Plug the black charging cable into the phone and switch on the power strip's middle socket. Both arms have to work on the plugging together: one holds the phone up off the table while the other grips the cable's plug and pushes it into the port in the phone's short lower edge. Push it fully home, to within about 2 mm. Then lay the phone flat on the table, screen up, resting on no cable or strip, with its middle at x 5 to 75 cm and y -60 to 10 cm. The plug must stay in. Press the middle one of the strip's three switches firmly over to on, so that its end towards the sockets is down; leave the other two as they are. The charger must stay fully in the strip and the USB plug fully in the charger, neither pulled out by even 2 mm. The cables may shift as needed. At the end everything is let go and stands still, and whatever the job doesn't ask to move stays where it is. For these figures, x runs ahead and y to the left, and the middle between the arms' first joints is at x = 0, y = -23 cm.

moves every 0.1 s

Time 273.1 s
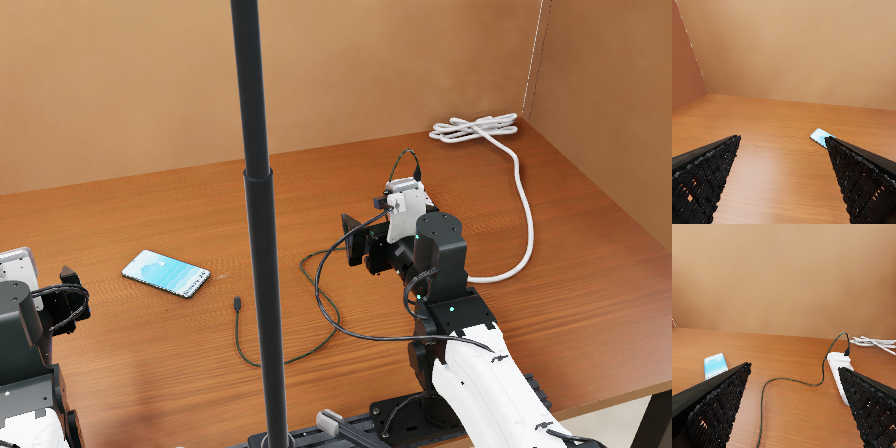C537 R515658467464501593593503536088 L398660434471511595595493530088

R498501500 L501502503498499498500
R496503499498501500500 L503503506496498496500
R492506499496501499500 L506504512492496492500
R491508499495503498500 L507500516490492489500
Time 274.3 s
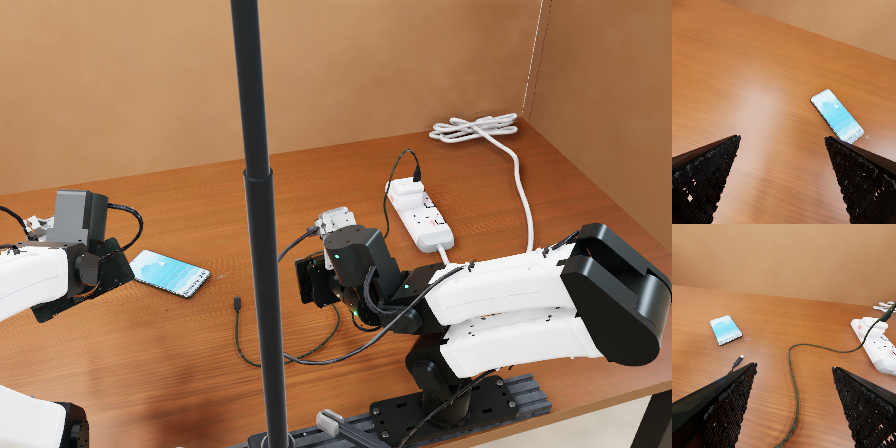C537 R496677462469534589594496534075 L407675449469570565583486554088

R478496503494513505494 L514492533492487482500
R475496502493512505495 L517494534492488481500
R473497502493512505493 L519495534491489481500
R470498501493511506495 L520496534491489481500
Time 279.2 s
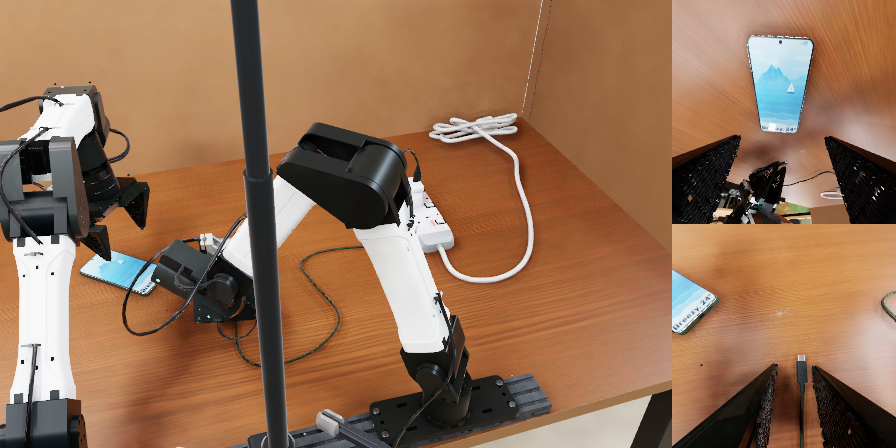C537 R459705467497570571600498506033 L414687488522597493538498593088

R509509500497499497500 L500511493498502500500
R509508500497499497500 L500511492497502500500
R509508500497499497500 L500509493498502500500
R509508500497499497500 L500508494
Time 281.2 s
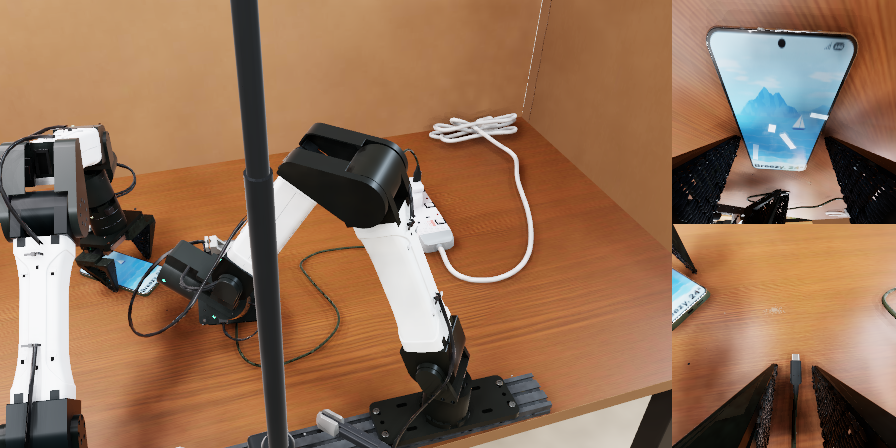C537 R461707467497571570600497507033 L414703487522597493538498593088

L503504492498502500500
L503504492498502501500
L503504492498502501500
L502503492498502501500
L502503493
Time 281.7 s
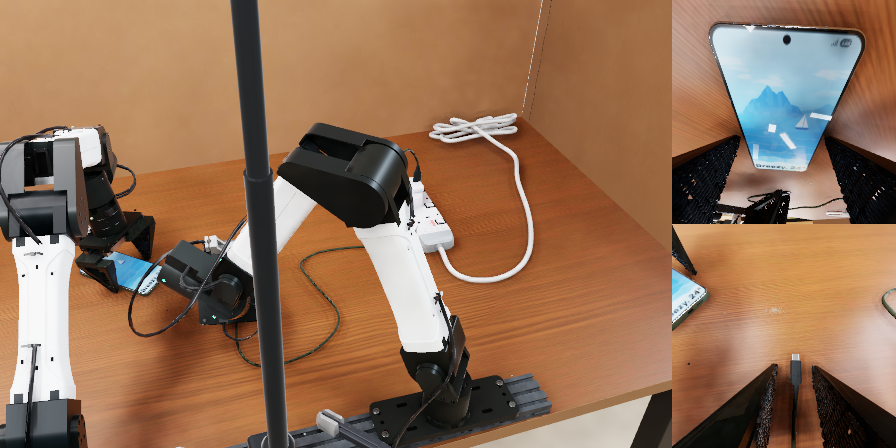C537 R461707467497571570600497507033 L414703486522597493538498593088

L502503495
L502503496
L502503497
L502503497
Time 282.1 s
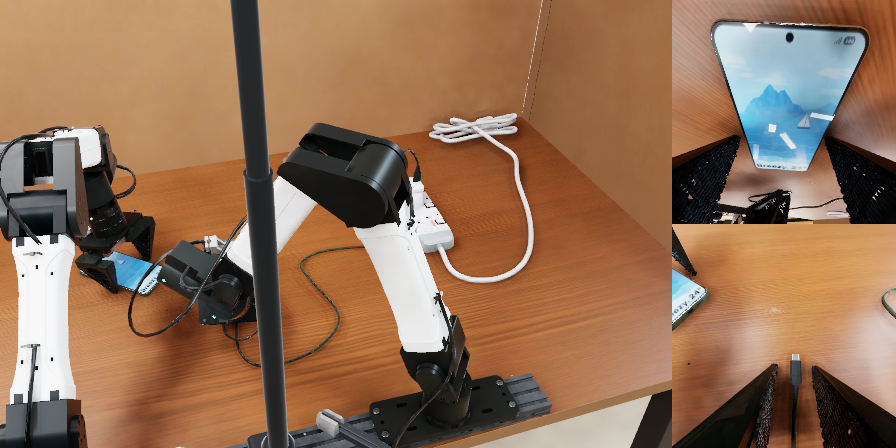C537 R461707467497571570600497507033 L414703486522597493538498593088

L501503498
L501503498
L502503498
L501503498
L501503498
L501503498
L501503498
L501503498
R500500500500500499466 L501503498499501500467
R500500500500500499466 L501503498499501500467
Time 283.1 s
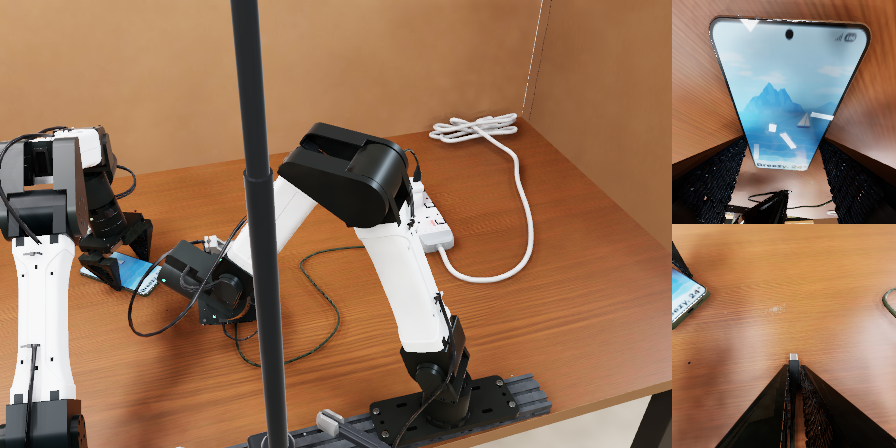C537 R461707466497572569600497508010 L414703486523597493538498592072

R499498500500500500490 L501503499499501501484
R499498500500500500490 L501503499499501501485
R499499500500501500490 L501503499499501501485
R498494501500499500490 L501499499
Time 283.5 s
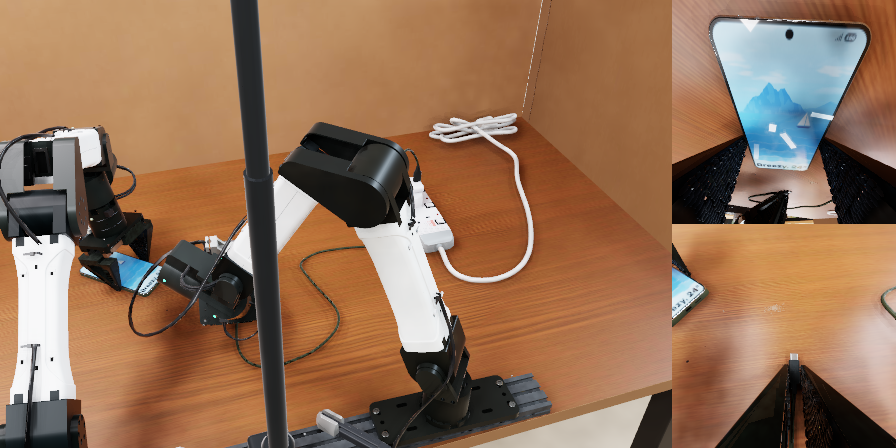C537 R462707466497572569600496508010 L414703486523597493538498592072

R498490501500497501490 L501495499499500501490
R496483502501492501490 L502486497499496501490
R494475503501487502490 L503477496499493500490
R491474506502482503490 L505471493500486500490
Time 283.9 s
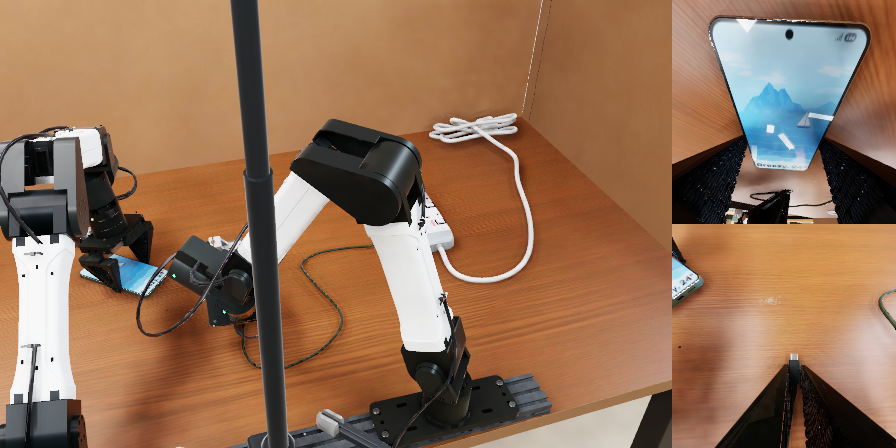C537 R464706465494575566598493517010 L415703484523597490536501593072

R485472510504478505490 L507465492502481501490
R484473512505475505490 L508462493504476501490
R484476511505474504490 L509458498506474502490
R484477510505473503490 L509458500506472502490
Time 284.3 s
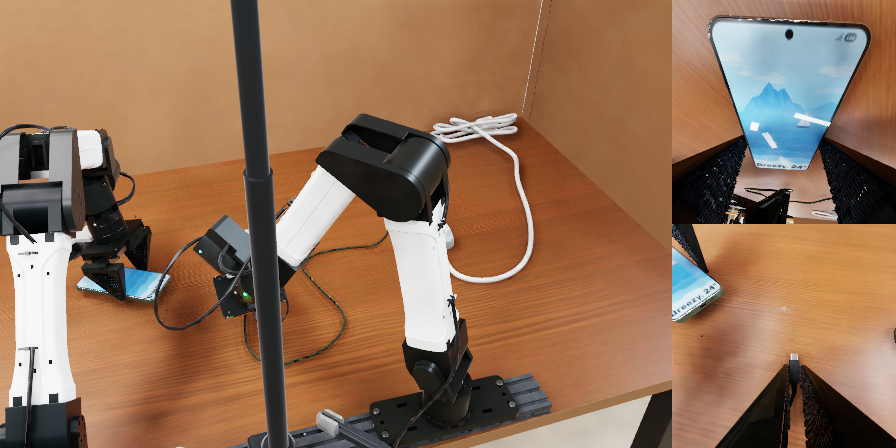C537 R464704467477575561592497539010 L417700477522597489518507598072

R483477509505472503490 L509462500506472502490
R482476510505471504490 L511467500505473501490
R481475510505471505490 L512470500504475501490
R481474509506471506490 L515472505505480500490
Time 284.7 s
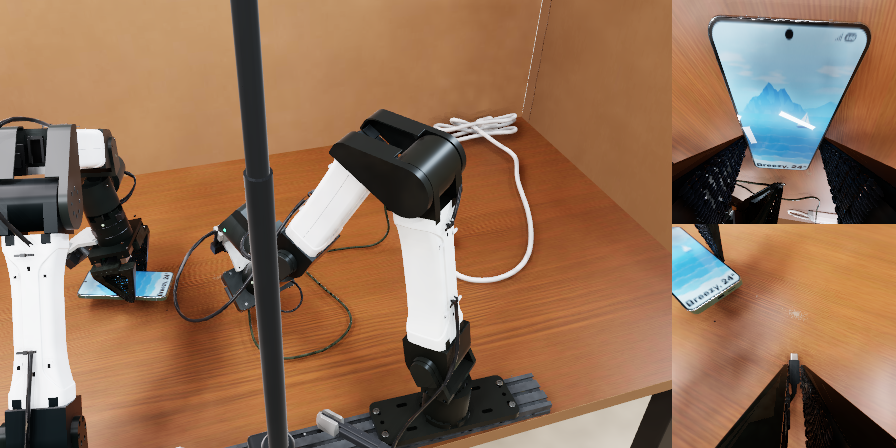C537 R463704469463577553581498559010 L420698473521597491498510599072

R480474508506470506490 L517472509506485500490
R480473508506470507490 L515473512507490500490
R479472509506470507490 L511473513508493499490
R478470511507470508490 L506473513508494499490
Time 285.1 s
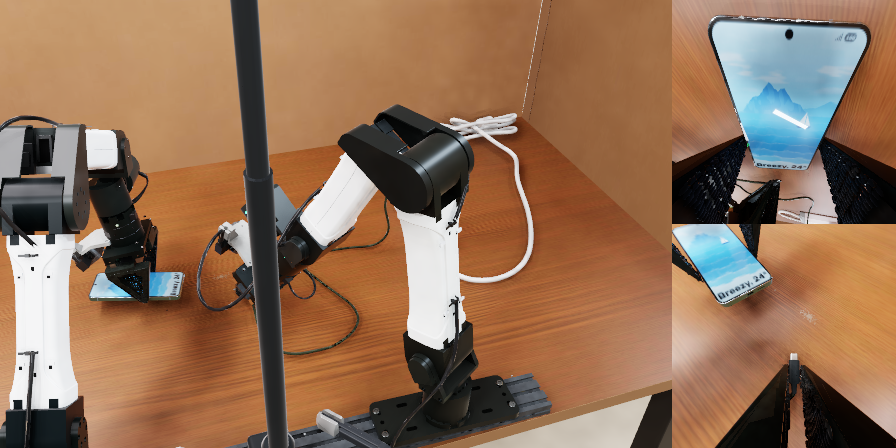C537 R464704470448578536559501581010 L425698472520597491490512599072

R475467514507470509490 L503473513508495499490
R473466516508470509490 L502472513509496499490
R475470516508470509490 L502472514509496499490
R477474515508470508490 L502472513509497499490
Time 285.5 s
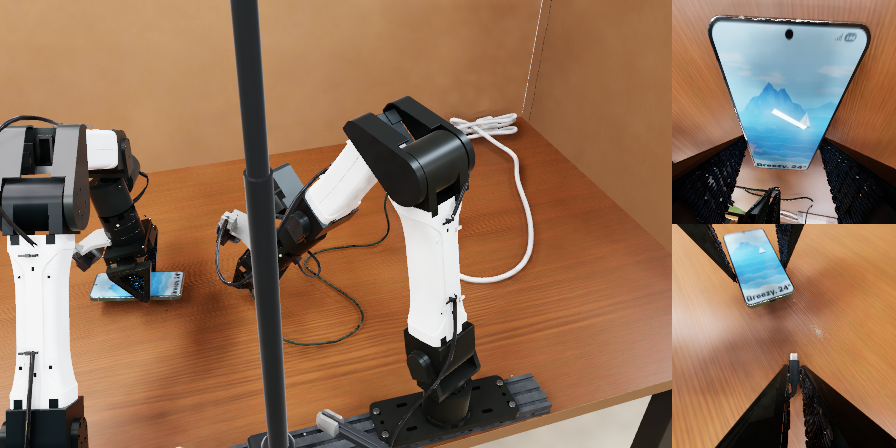C537 R462700471439576522538504592010 L425698472520597491488512599072

R478475516508470508490 L502473513509497499490
R477474516508470509490 L501476513508497499490
R478473518509470510490 L501483510506498499490
R475474517510474510490 L501491507503499499490
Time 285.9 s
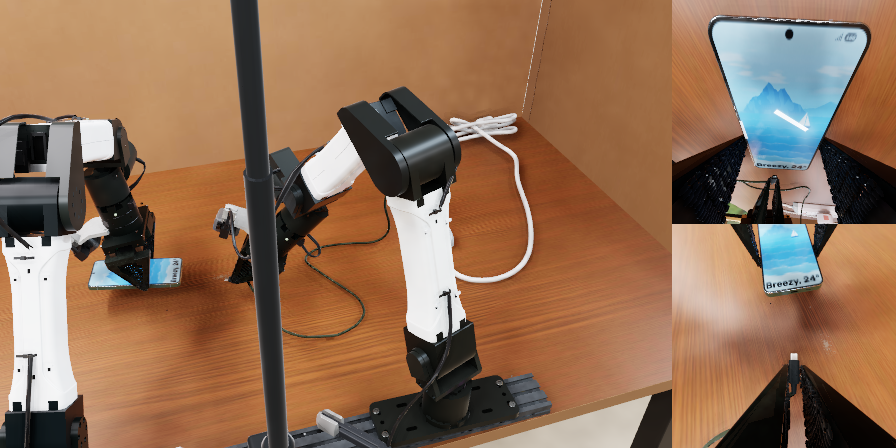C537 R461698473433574499508509599010 L425692474520598497486506599072

R472475516511477510490 L501495506
R471478513510484509490 L501496505
R473481513509490508490 L500498504
R475484511507494506490
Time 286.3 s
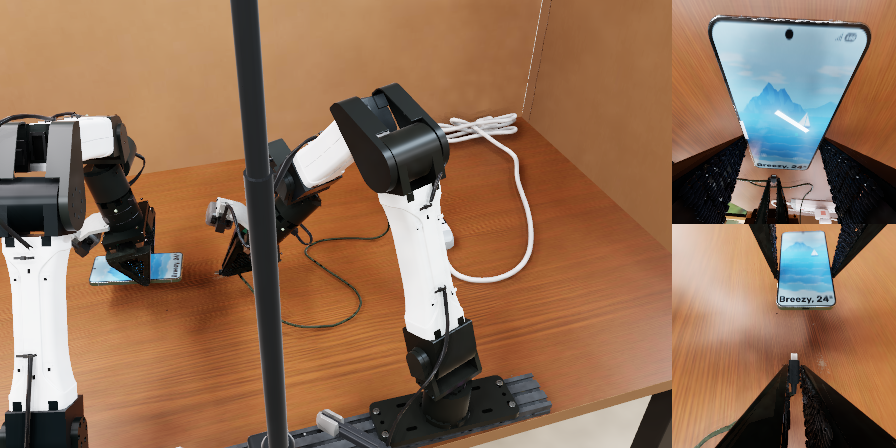C537 R457696475430571491493505600010 L425691476521598499485504599072

R476485510506496505490
R476486509505497504490
R475486508505498504490 L499502499
R475486508505499504490 L499502499
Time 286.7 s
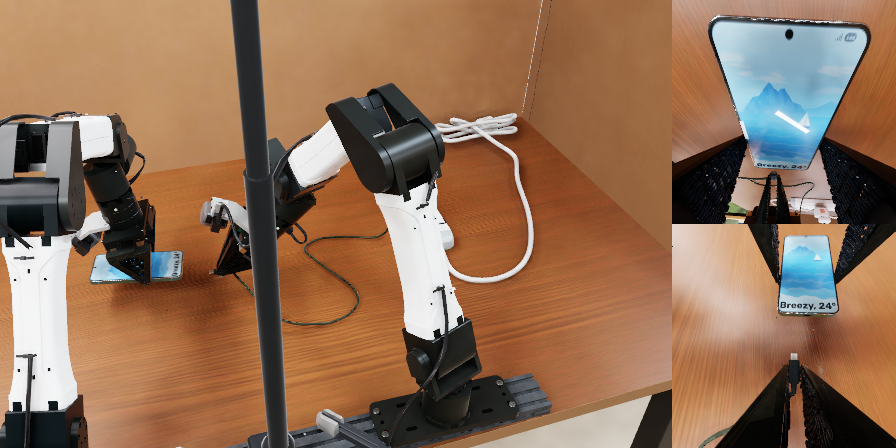C537 R455696475430571490491504599010 L425690476521598500485504599072

R477486509505499504490 L499502499
R479486510505500504490 L499502499
R481486512505500503490 L499502499
R482486511505500503490 L500502499
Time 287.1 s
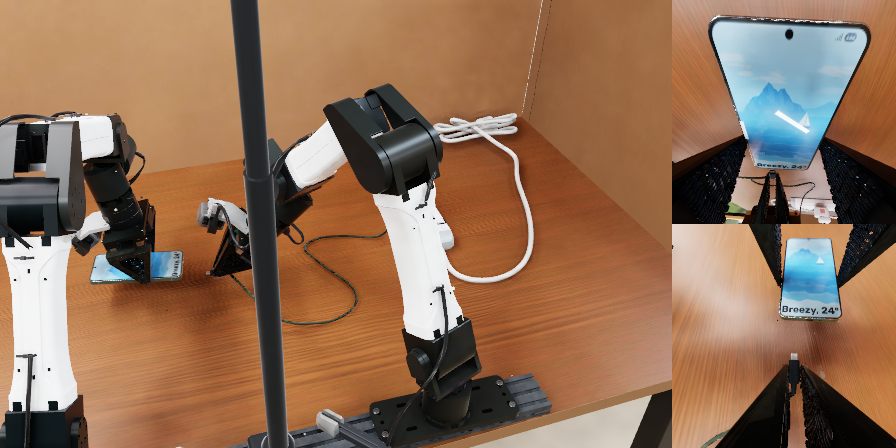C537 R453696474430571490490504599010 L425690476521598500485504599072

R482486511505500503490 L500502499
R483487510504500503490 L500502499
R487490509503501502490 L500502499
R493494507 L500502499
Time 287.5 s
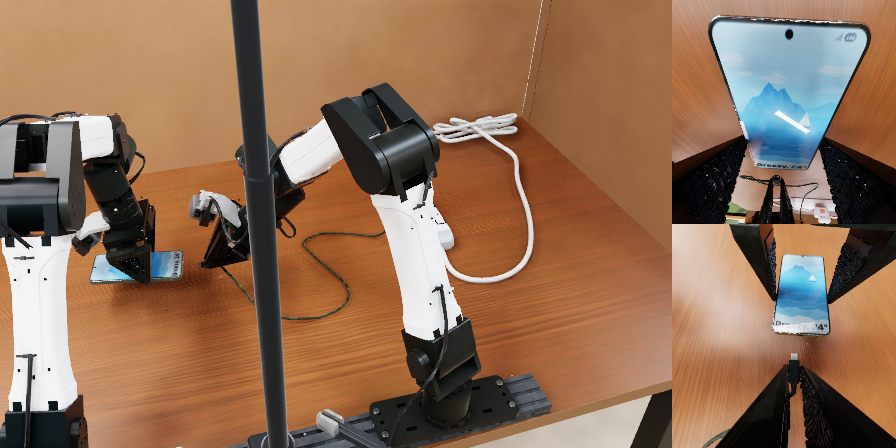C537 R450693476428569492489501599010 L425690476521598500485504599072

R497498504 L500502499
R499500502 L500502499
hold
hold
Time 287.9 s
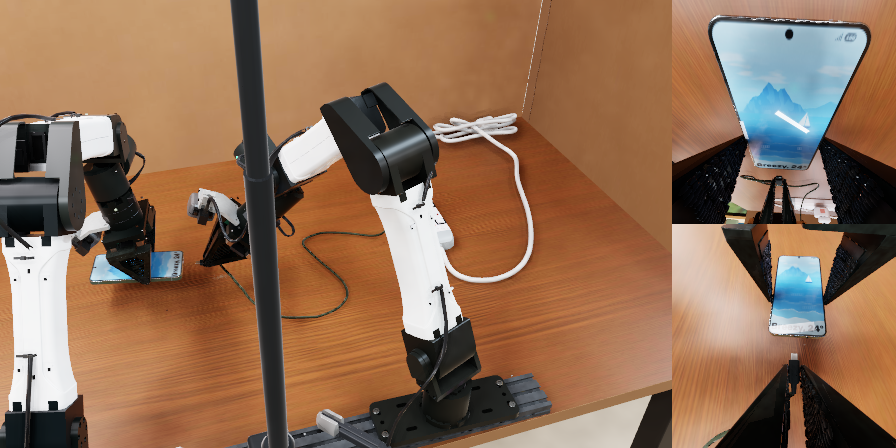C537 R449693477428569493490501600010 L425690476521598500485504599072

hold
hold
R496501501501500502490
R493502501501501503490
R494504498
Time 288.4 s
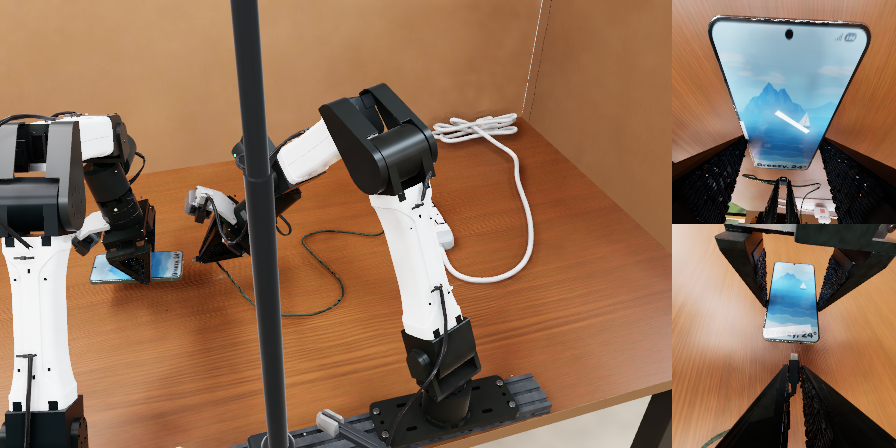C537 R447692479426567495491497600010 L425690476521598500485504599072

R496506495
R496507495497502499490
R498506496
R498504497
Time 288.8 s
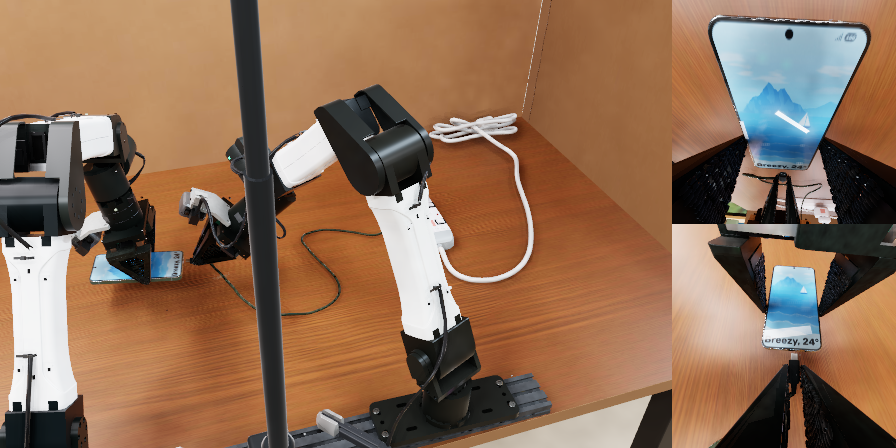C537 R445693478426567495492498600010 L425690476521598500485504599072

R497504497
R498504497
R499503498
hold
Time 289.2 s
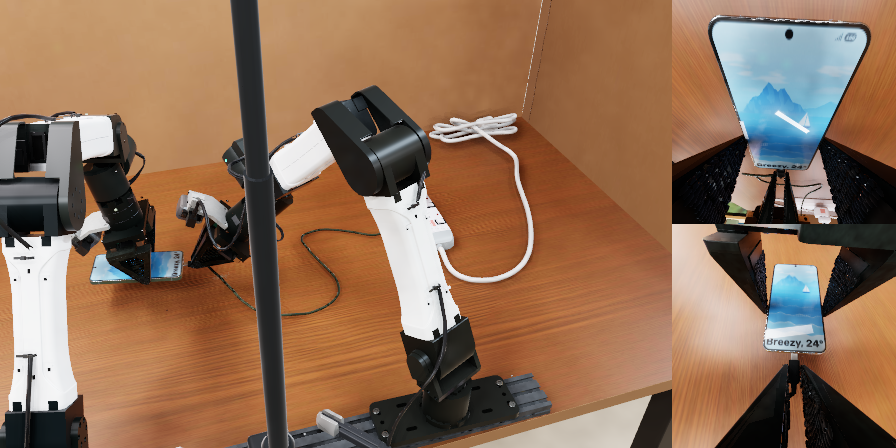C537 R444694477426567495492499600010 L425690476521598500485504599072

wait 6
R500501499
R498500499
R497500499
R496500498
R496500499
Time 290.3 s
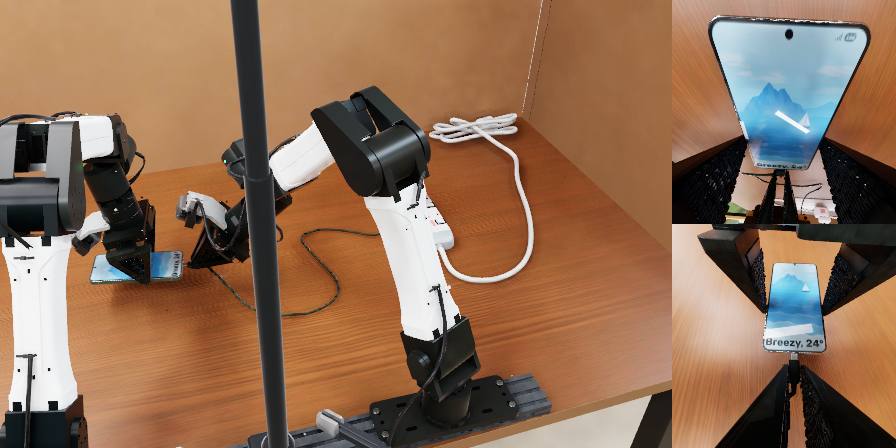C537 R444694477427568495493500600010 L425691476521598500485504599072

R496499499
R497498499
R497497500
R497497500
R497497499
R497497500
R497497500
R497497500
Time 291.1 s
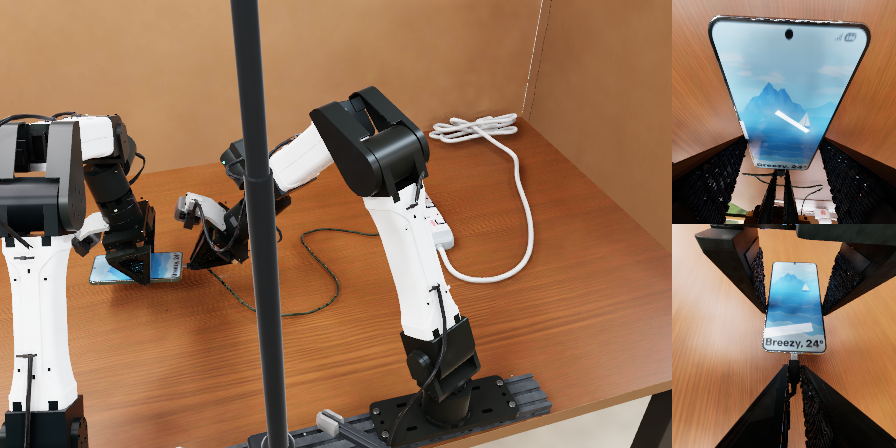C537 R444694477427568495493500600010 L425691476521598499485504599072

R498497500
R498497500
R498497500
R499497500
R499498500
R499498499
R499498499
R499498499
hold
hold
hold
hold
hold
R499499499
R498500498
R498499498
R498500499
R498500499
R498500499
R499500499
R499500499
R499500499
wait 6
R499500499
R498500499
R498500499
R498500499
R498500499
R498500499
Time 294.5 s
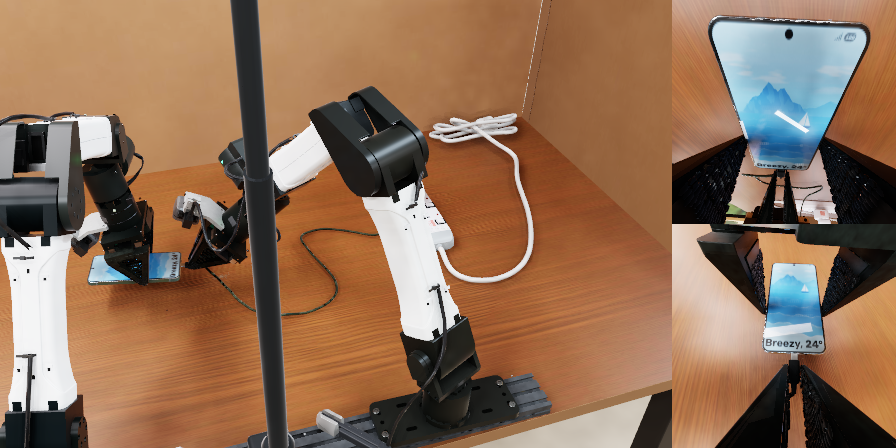C537 R443694477427568495493499600010 L424691476520598499485504599072

R498500499
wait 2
L502499501
L502499501
L502499501
L502498501
L502498501
L502499501
R499499499 L502499501
R498500498 L502498501
R498500499 L502498501
R498500499 L502499501
L502498501
L502498501
L502498501
L503498501
L503498501
L503498501
L503498501
L503498501
L503498501
L503498501
L503498501
R500500499 L503498501
R501500499 L503498501
L503498501
L503498501
L503498501
L503498501
L503498501
L503498501
L503498501
L503498501
L503498501
L503498501
L503498501
R502500499 L503498501
L503498501
R502501499 L503498501
R502502498 L503498501
R502501498 L503498501
R502501498 L503498501
R503502498 L503498501
R503502498 L503498501
R503502498 L503498501
R503501498 L503498501
R503502498 L503498501
R503502498 L503498501
R503502498 L503498501
R503502498 L503498501
R503502498 L503498501
R503502498 L503498501
R503502498 L503498501
R504501499499498502490 L503498501
R505500499499498503490 L503498501
R505500499499498503490 L503498501
R505500499499498503490 L504498501
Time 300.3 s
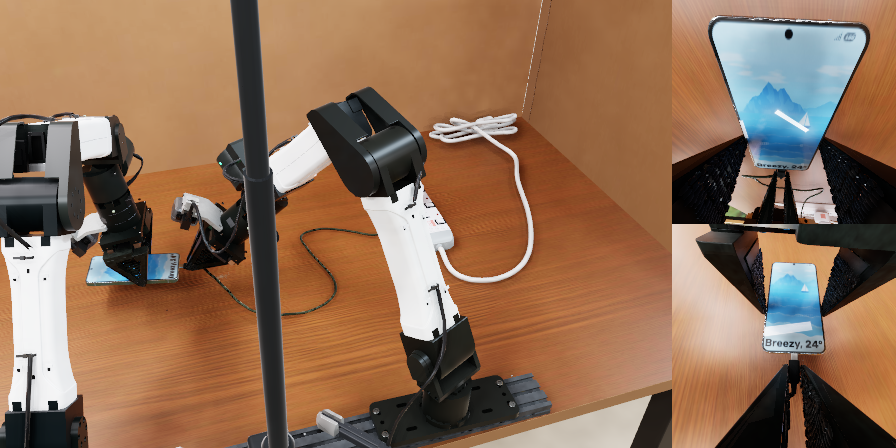C537 R442695477427568495493499600010 L423691476519598499485504599072

R505500499499498502490 L504498501
R505500499499498502490 L504498501
R505500499 L504498501
R505500499 L504498501
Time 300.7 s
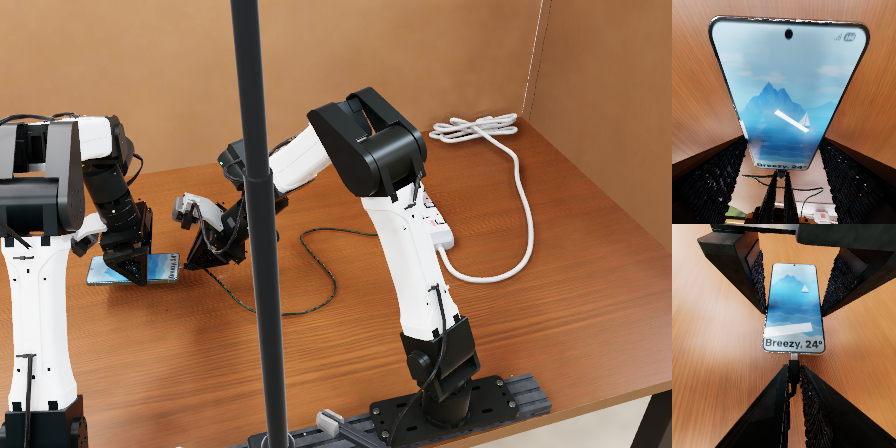C537 R442695477426567495493500600010 L424691476520598499485504599072

R505500499 L503498501
R504500499 L503498501
R504502497 L502499501
R503504497 L502499501
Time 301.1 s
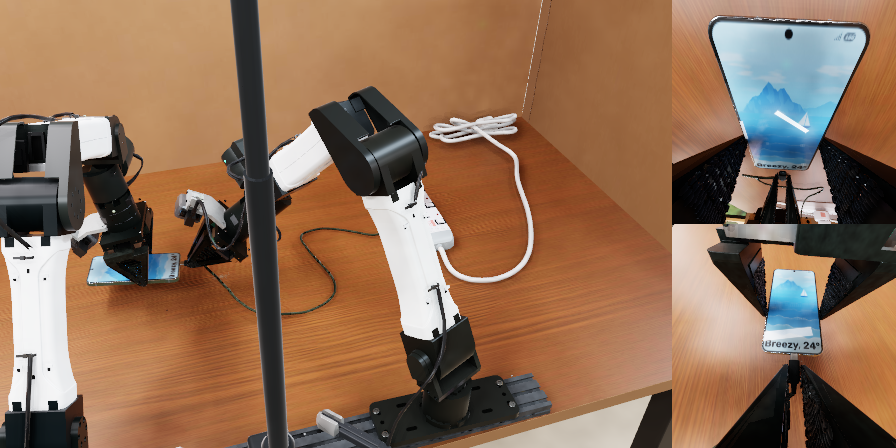C537 R442693477424565493491500600010 L424691476520598499485504599072

R503504497 L502499501
R503504498 L502499501
R503504497 L502499501
R503504498 L502499501
R503504498 L502499501
R503504498 L502499501
R503504498 L502499501
R504505498 L502499501
R504505498 L502499501
R504505498 L502499501
R504505498 L502499501
R504505498 L502499501
R505505498 L502499501
R505505498 L502499501
R505506498 L502499501
R505505499 L502499501
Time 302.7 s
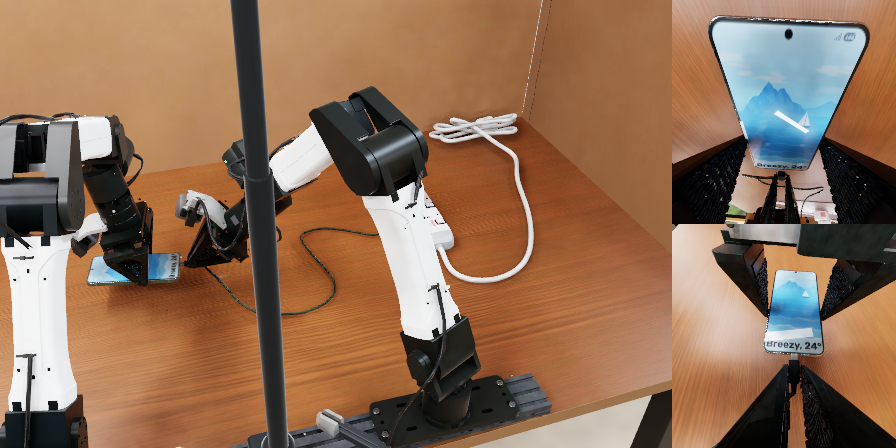C537 R442693477424564493490500600010 L424691476520598499485504599072

R504505499 L502499501
R504504500 L502498501
R504504501 L501498501
R502502502
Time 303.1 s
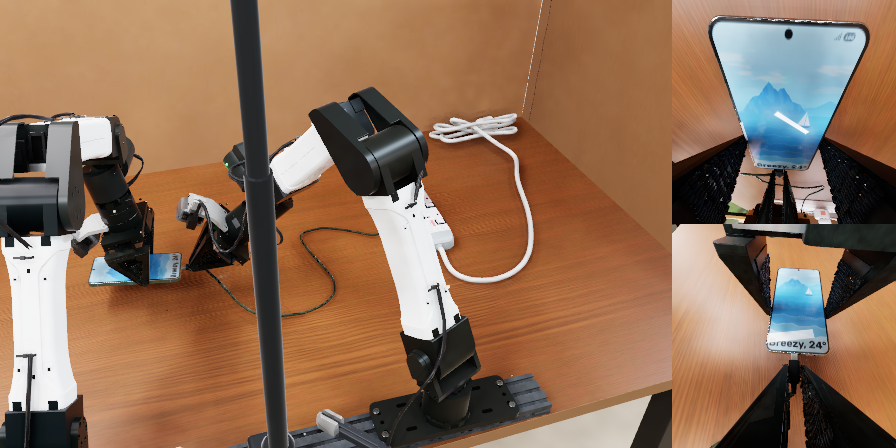C537 R443695476424565492490501599010 L424691476521598499485504599072

R502501503
R501500503
R501500503
R500499502 L498499501
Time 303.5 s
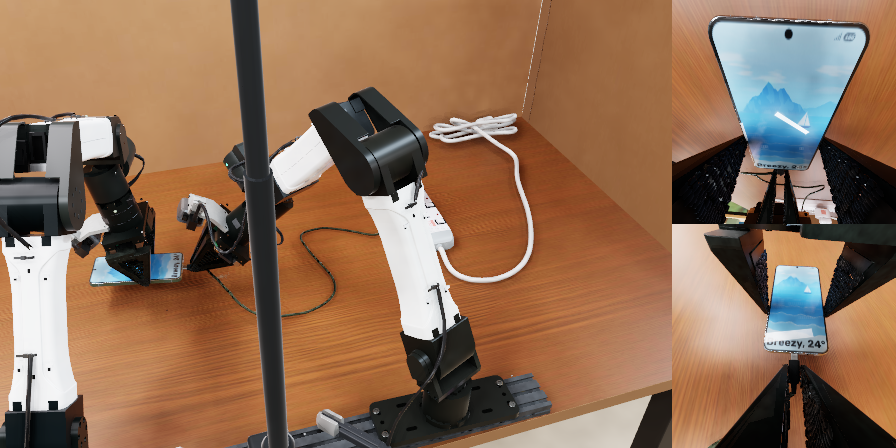C537 R443695477425566493491501600010 L425691476521598499486504599072

R500498501 L498499501
L498499501
L498499501
L498499501
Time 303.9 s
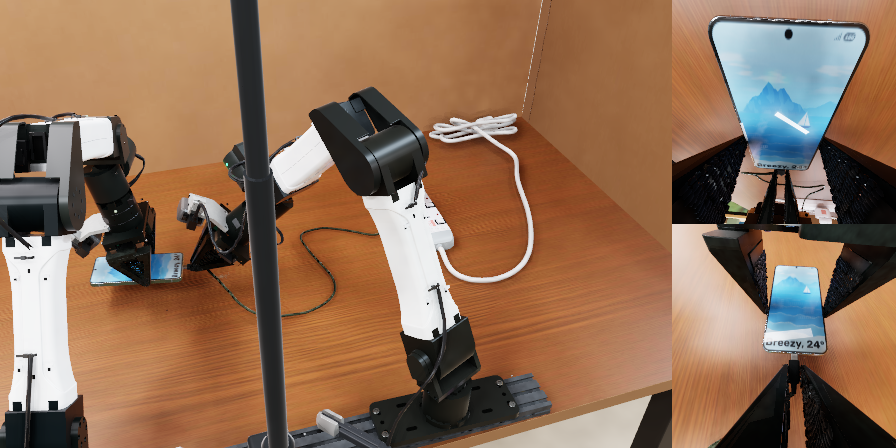C537 R444695477425566493491500600010 L425691476522598499486504599072

L498499501
R499498500 L498499501
R497498499 L497499501
R495498499 L497499501
R494498498 L497499501
R492498498 L498499501
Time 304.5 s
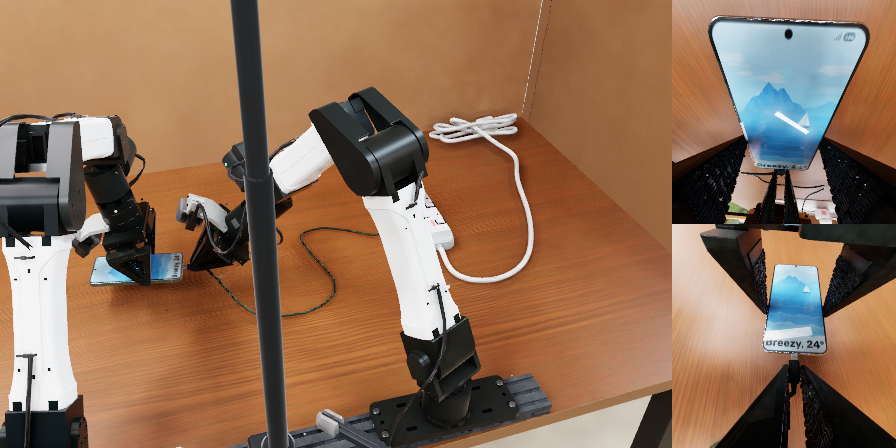C537 R443695477426567494492500600010 L425691476521598499486504599072

R490497498 L498499501
R488497498 L498499501
R485497498
R486497498
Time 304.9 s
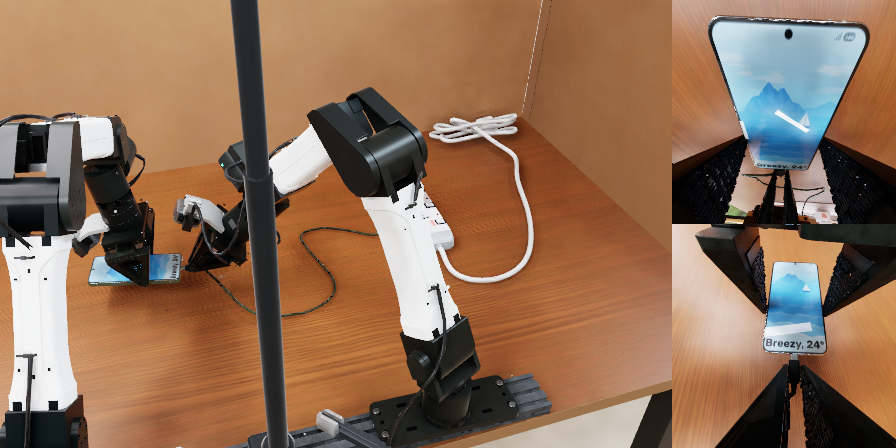C537 R443695477427568495493499600010 L424691475520598499486504599072

R488496498499498503490 L501498501
R489497498499498503490 L501498501
R491498498498498503490
R491498498498498503490
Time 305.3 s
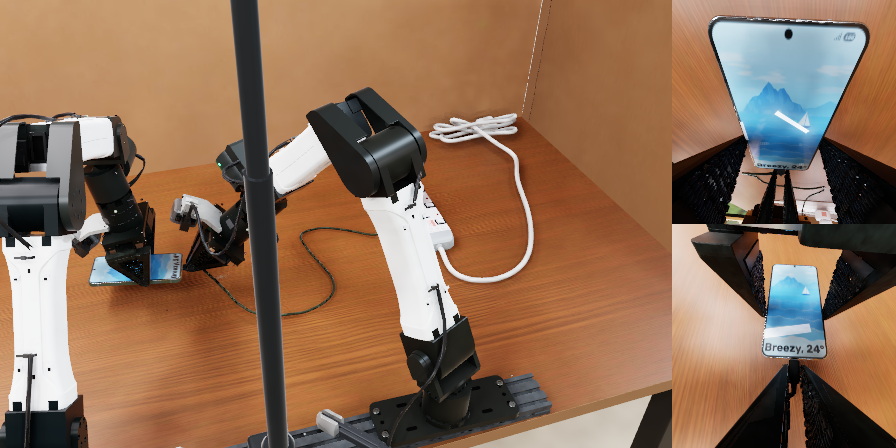C537 R442695477427568496493499600010 L425691475520598499486504599072

R491498498499498503490
R491498498499498503490
R492498497499497502490
R493499497498497502490
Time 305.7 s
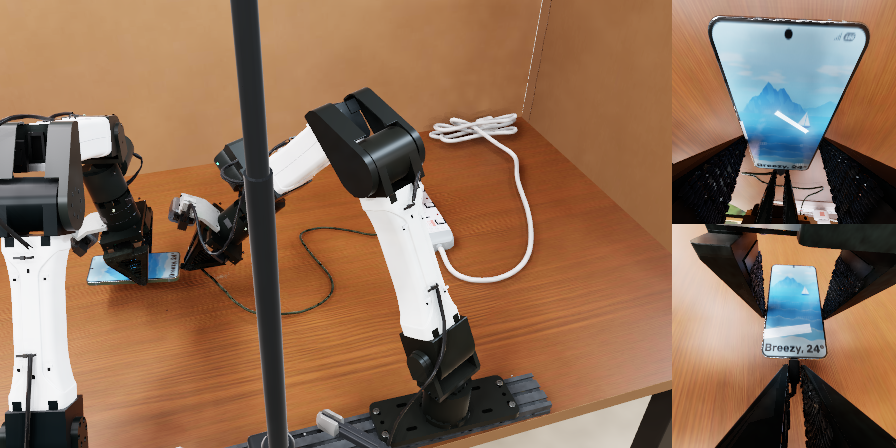C537 R441695477426567496493499600010 L424691476520598499485504599072

R495498497498498502490 L503500499
R497498496 L504500499
R498498497 L505500499
R498498497 L505500499
R498498496 L505500499
R498498497 L505500499
R498498497 L505500499
R498498497 L505500499
R498498497 L505500499
R498498497 L505500499
R498498497 L505500499
R499498497 L505500499
R501498497 L505500499
R502498497500498501520 L505500499
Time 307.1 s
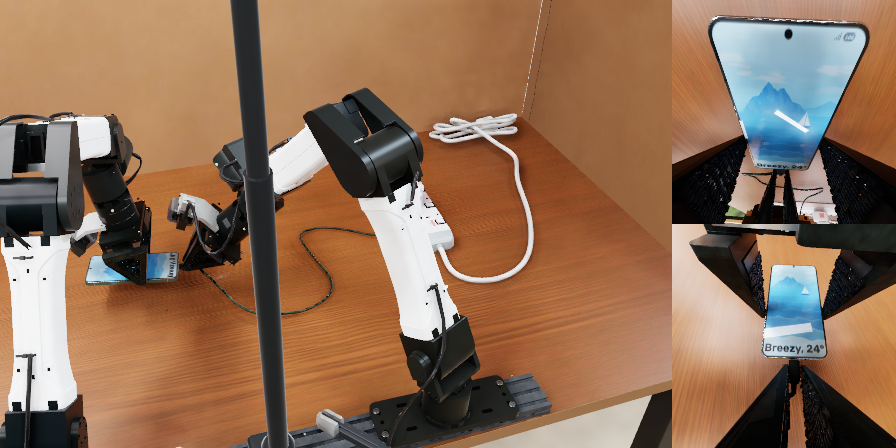C537 R440695477426567495493500600012 L423691476520598499485504599071

R503498497500498501520 L505500499
R504499498499499501515 L504500499
R509505501
R510507502500502497500
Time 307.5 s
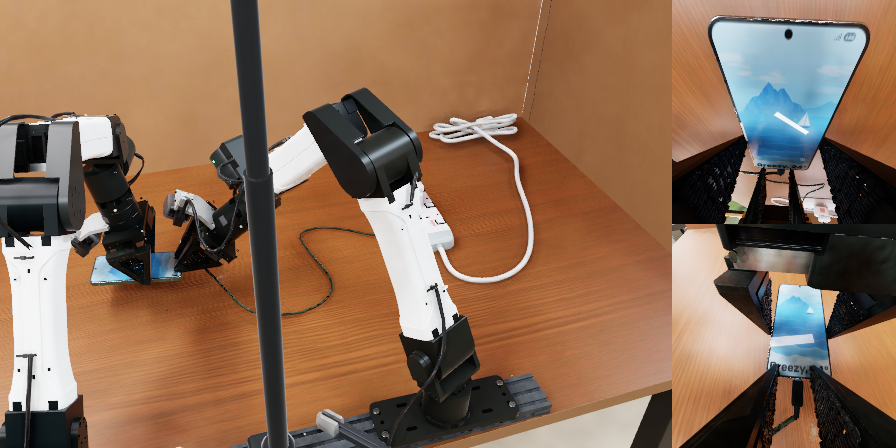C537 R437692474422562490488501599029 L426691476523597499486505599072

R512509504501503495500 L498501499
R519505510502505494500 L489502499500499504490
R522499512502505494500 L486502499500498505490
R529487512503505495500 L487502498500499505490
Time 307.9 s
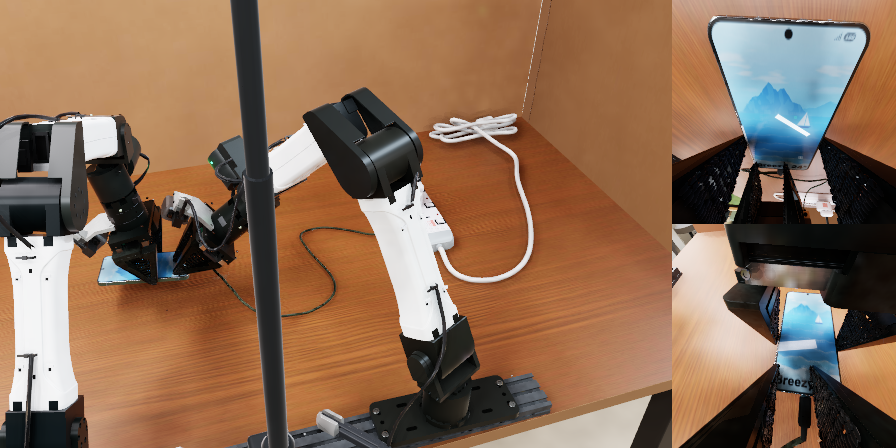C537 R438691472424563487486504599029 L428691476525597499487505599072

R535476516504506496500 L489502498500500504490
R531474518505506498500 L490502498500500504490
R535476519506506498500 L493504499500503503490
R542483518505506497500 L496506500500507502490
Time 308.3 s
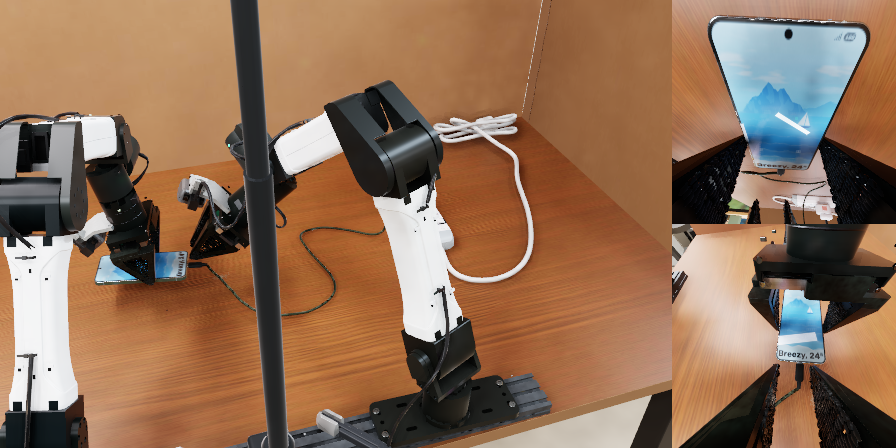C537 R446684475425565490490504599029 L427691476523597499487504599072

R547486519504506497500 L499507500500510501490
R550488519504506498495 L501509501501513500490
R551493515503505498495 L503512503501516500490
R553496513502505497500 L505515504500518500490
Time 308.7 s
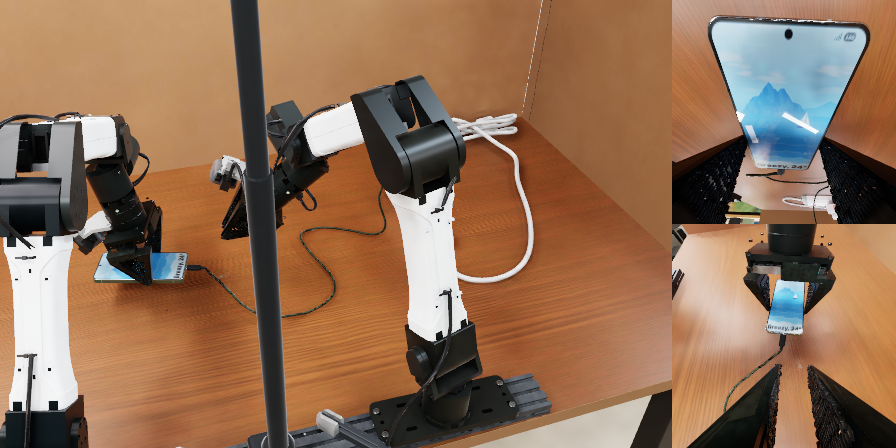C537 R460680481425566495496503600025 L427691476523597499498502600072

R540498508502504497500 L504515504500515500490
R539497508503503498495 L505517505500516500490
R543497507502504497495 L506516506500517500490
R552496510502505497500 L508517507500520500490
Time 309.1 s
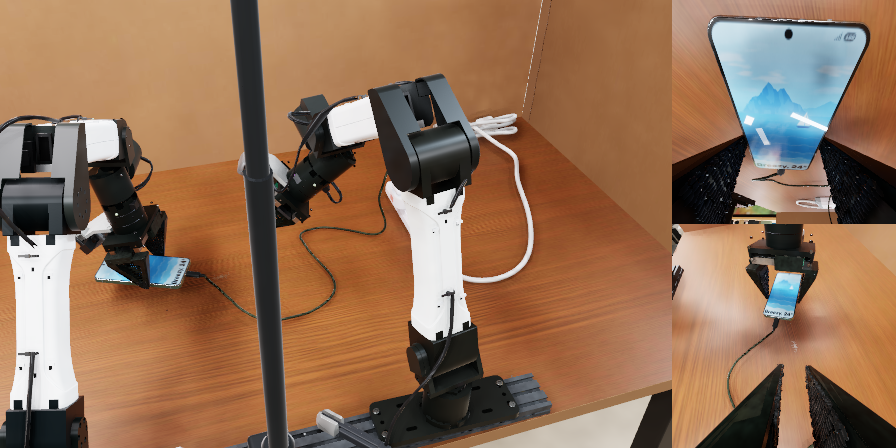C537 R469679484426567497499503600020 L427693477523597497509501600072

R541497508503504498500 L508515506500516500490
R539496508503503498500 L509515504500516500490
R542496506502503498500 L508515504500516500490
R549493511503505498500 L509517505500517499490
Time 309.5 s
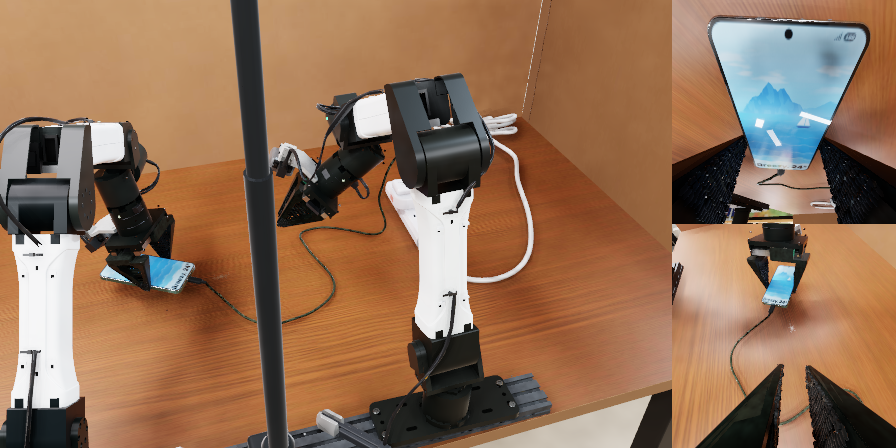C537 R482678486427569499505506600020 L428696478522597496523499597072

R537491512505504498500 L508515504500514500490
R536488513506503498491 L507515503499511500490
R539486513506503498491 L507514504499509500490
R548487517506505498500 L506516504499508500490
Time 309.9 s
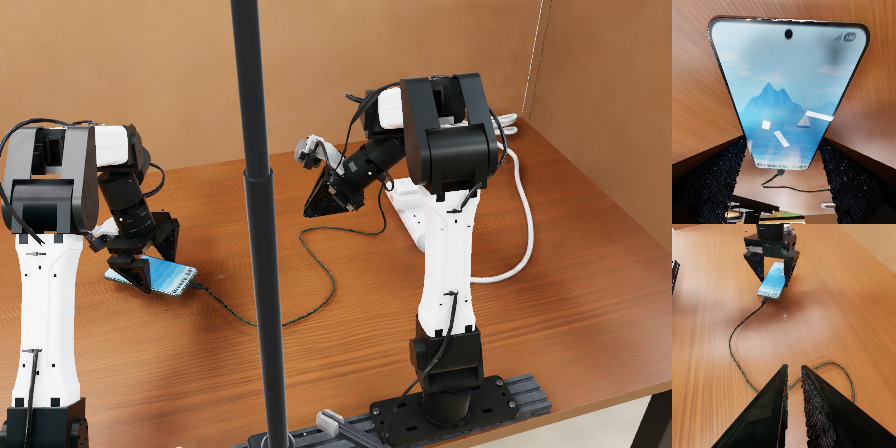C537 R491676489428569502508505600012 L428698478522597494531499595072

R537490513506503498500 L506515503499507500490
R537491512505502498500 L506514502499505500490
R540493511503503497500 L506514502499504500490
R548494515503505497500 L506516501498504500490
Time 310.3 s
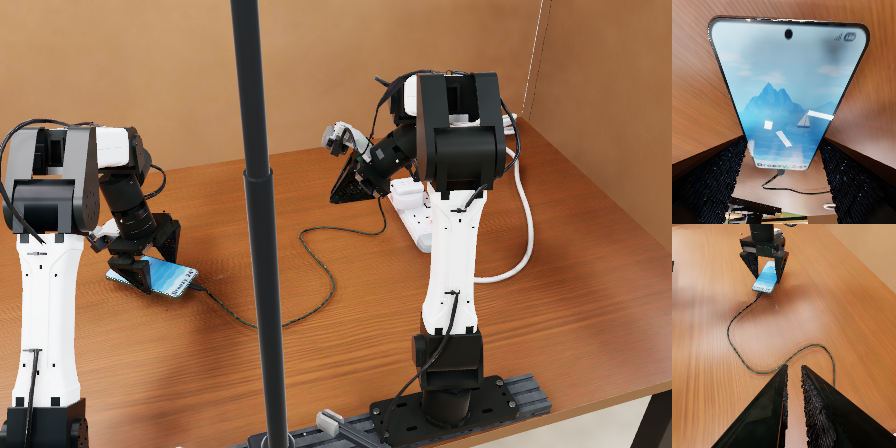C537 R504671493429570508513502599012 L428699479522597495533498594071

R538500512502503497500 L506516499497504500490
R537504511501502497495 L506516498497504500518
R541505511500503497495 L506514499498504500518
R549503514501505496500 L506514499498503500513
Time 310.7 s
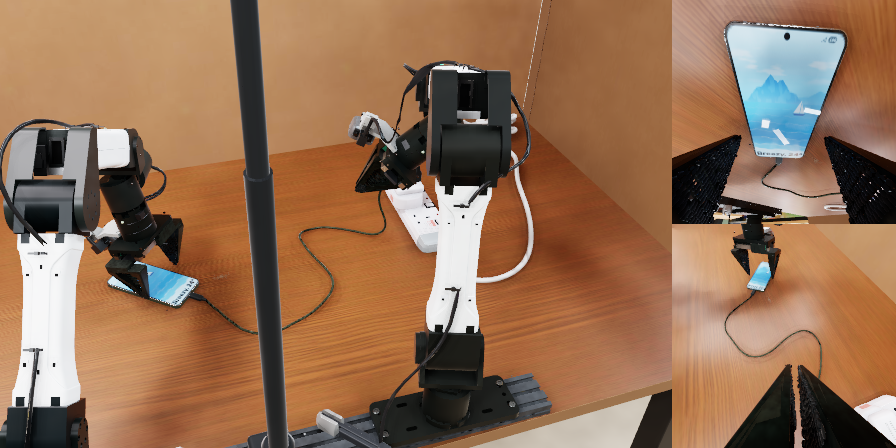C537 R515670497429570512517501599005 L428700479522597495533497594087

R539504510501503496500 L506514498497503500500
R537507511500502496495 L506514497497503500500
R540511513499503496495 L505513497497503500500
R549514518499504495500 L503509498
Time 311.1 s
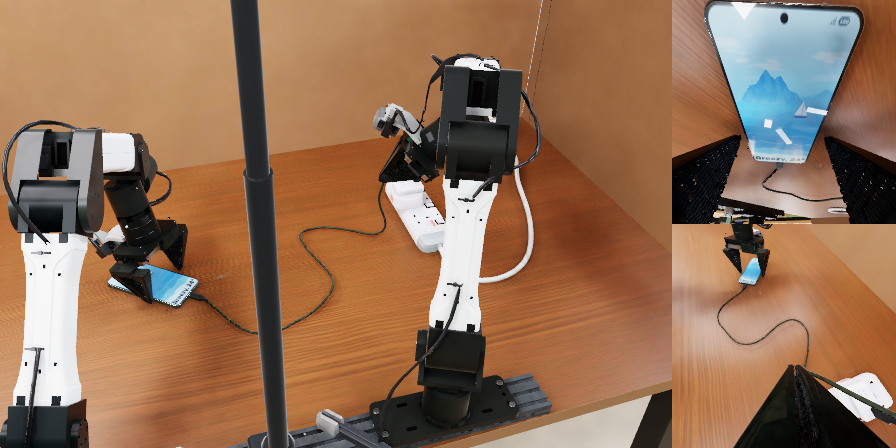C537 R525669502430570515521499598000 L430702478522597492535500594088

R539514511499503495500 L501504500
R537515512499503495500
R539516513498503495500
R547518518498504495500
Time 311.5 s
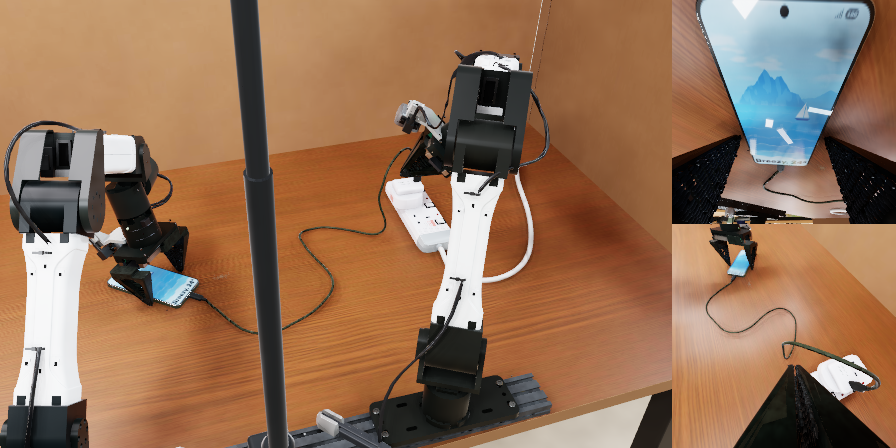C537 R535670508432571518524498597000 L430703478522597491536500593088

R539518511497503496500
R538517510497503496500
R540516512497503496500
R547518517498504495500
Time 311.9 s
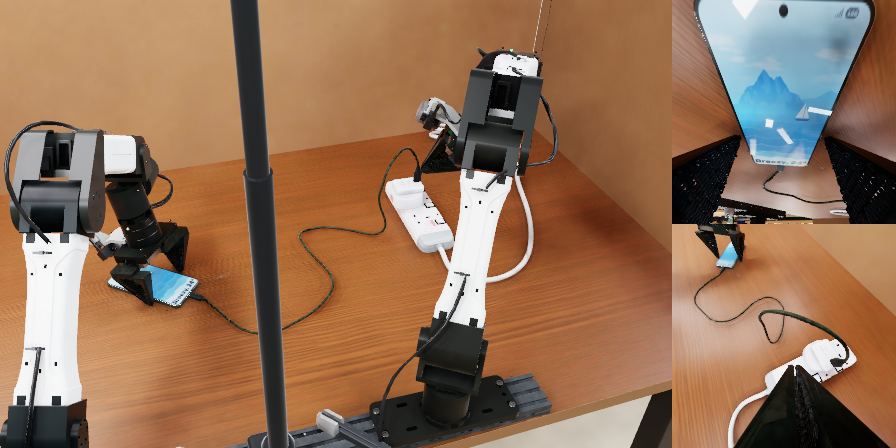C537 R544672514433571520527498596000 L430703478522597491536500593088

R539519509497503495500
R537521509497503496500 L499498501
R538521513497503496500 L499497500
R536521512497504496500 L499497500
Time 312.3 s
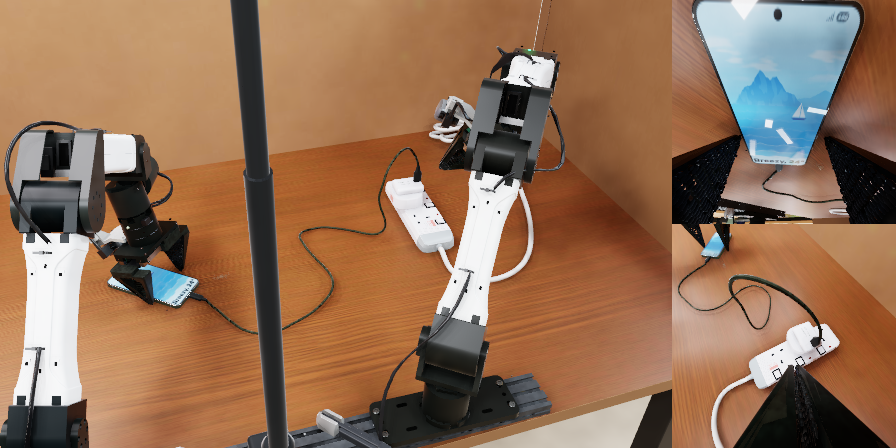C537 R552675520435572522529496596000 L430703479522597492536499593088

R523528508496503496500 L498487500
R509531504495502497500 L497477501
R503528503495502497500 L496465501
R499525498494502498500 L494457502
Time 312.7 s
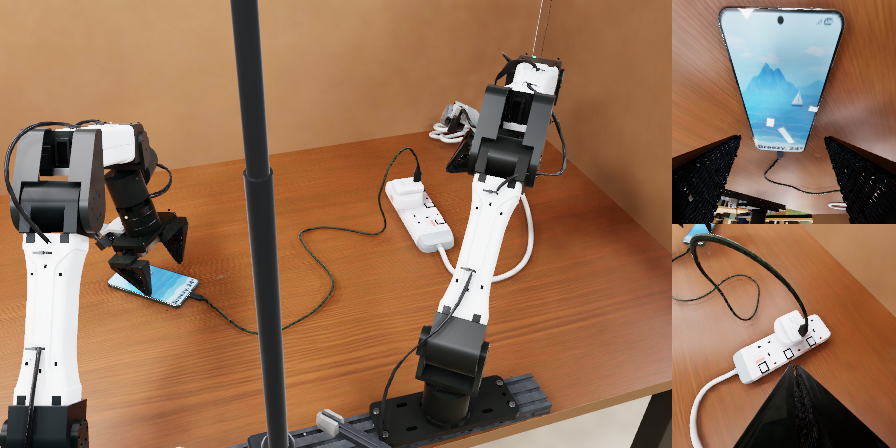C537 R556680525437573526531493595000 L430697479522597490536502593088

R497524493492502499500 L493458504
R499522490491502499500 L492458505504500500500
R504517490492502499500 L492460503503500500500
R505515490493502499500 L491463502503499500500
